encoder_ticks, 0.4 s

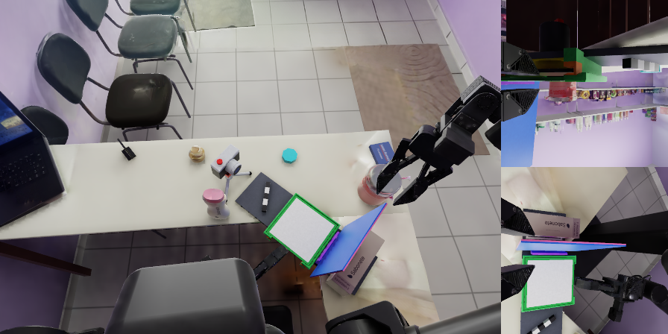R joints 21 -123 2 -81 -61 -63 96, 311 -385 305, -35 37 -86, 65 76 6, 35. L joints -2 27 -78 -104 99 -27 -15, 245 -167 45, 61 -79 1, -1 0 100, 17. Camera 81 -72 919, 45 -2 -89, -4 -100 0
2292,646,2071,1123,1357,1326,3137,35,2025,2357,1158,870,3171,1746,1874,17

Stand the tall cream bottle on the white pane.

2292,646,2071,1123,1357,1326,3137,36,2036,2372,1154,860,3167,1741,1869,18
